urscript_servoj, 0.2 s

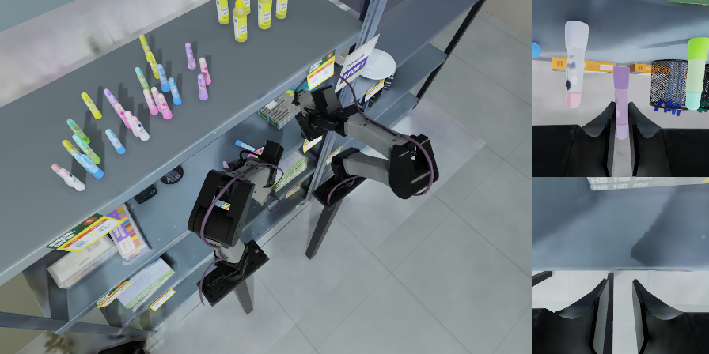R joints -9 44 20 -26 -6 -10, 210 -252 56, 66 0 -75, 5 -100 4, 24. L joints -61 87 40 -28 -40 109, 253 52 76, 67 13 -74, -25 97 -5, 13. Camera -228 296 967, 37 -31 -87, -64 -77 0
servoj([-0.1531, 0.7605, 0.3563, -0.4524, -0.1001, -0.1791]) # right
rq_move(185) # right
servoj([-1.0665, 1.5149, 0.7033, -0.4828, -0.7001, 1.9067]) # left
rq_move(218) # left

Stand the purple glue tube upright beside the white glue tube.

rq_move(186) # right
servoj([-1.1172, 1.5946, 0.6522, -0.3838, -0.7846, 1.9182]) # left
rq_move(255) # left
